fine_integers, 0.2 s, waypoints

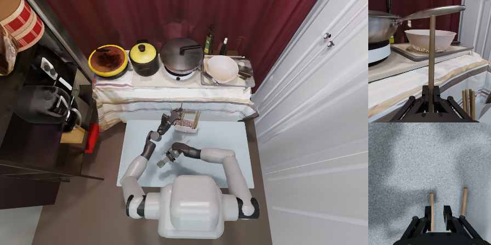R 304 149 53, -1 31 -95, 71 67 21, 18. L 600 59 324, 76 -63 13, -64 -77 2, 5. Camera 55 46 1390, 38 -1 -92, 2 -100 2
30434,14850,5310,-11412,-27597,-4270,1840,59965,5898,32366,16844,-5908,19105,543

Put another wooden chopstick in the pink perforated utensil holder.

30396,14728,5209,-11395,-27626,-4232,1852,59843,5810,31497,16821,-5904,19087,0
